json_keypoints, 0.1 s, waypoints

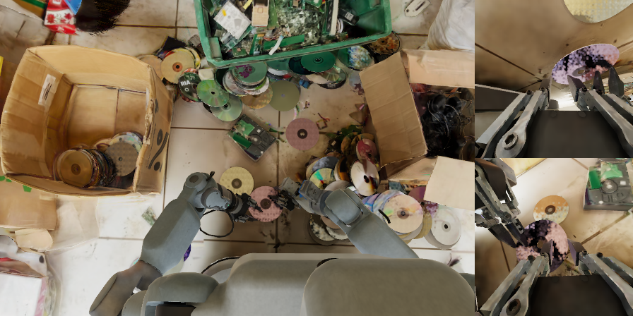R 254 19 60, 21 57 -79, 85 -50 -14, 31. L 178 70 58, -21 -58 -79, 85 -51 14, 31. Camera 136 131 1347, 18 1 -98, 0 -100 -1
{"right": {"points": [229.2, -49.8, 155.0, 232.0, 31.7, 63.4, 275.6, 6.0, 56.1]}, "left": {"points": [203.4, 139.2, 153.1, 199.8, 57.1, 62.0, 156.2, 83.2, 54.7]}}

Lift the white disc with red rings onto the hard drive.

{"right": {"points": [290.7, -31.2, 154.4, 292.5, 51.2, 63.7, 335.0, 26.6, 55.8]}, "left": {"points": [271.7, 151.0, 152.3, 269.5, 67.6, 62.4, 226.5, 92.8, 54.3]}}
